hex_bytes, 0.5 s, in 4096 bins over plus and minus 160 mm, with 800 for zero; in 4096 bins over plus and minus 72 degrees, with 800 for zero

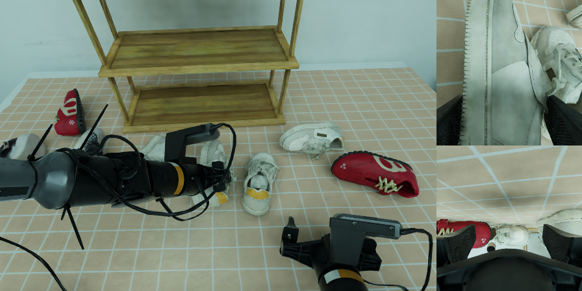R 175 448 205, 14 53 84, -99 0 16, 93. L -23 433 309, 46 72 52, 88 -42 -19, 63. Camera 496, -2 73 68, 100 2 0

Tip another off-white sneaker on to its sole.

80080080080080080012C80582381776E800761C52
